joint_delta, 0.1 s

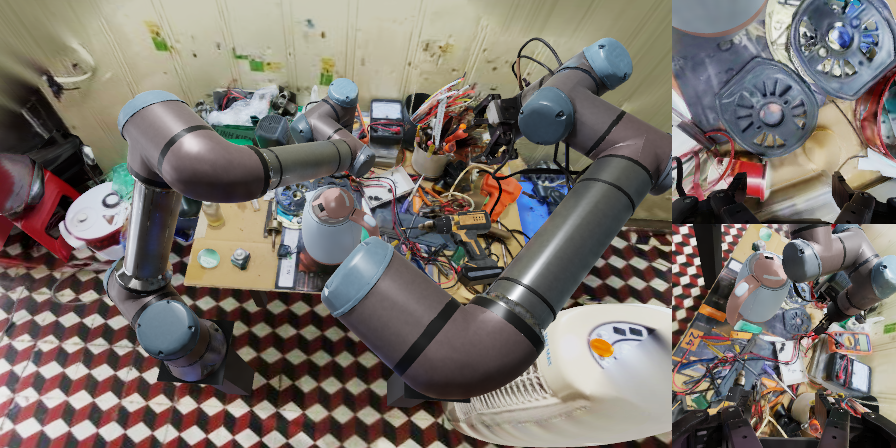R joints 50 -110 101 -77 -65 30, 407 -324 394, 23 36 -91, 90 27 33, 63. L joints 48 -59 92 -125 -84 -20, 601 -14 71, 11 5 -99, 36 93 9, 83. Camera -194 -46 1069, 49 2 -87, 6 -100 2

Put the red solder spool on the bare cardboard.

R500500500500500500501 L484513496493501481501
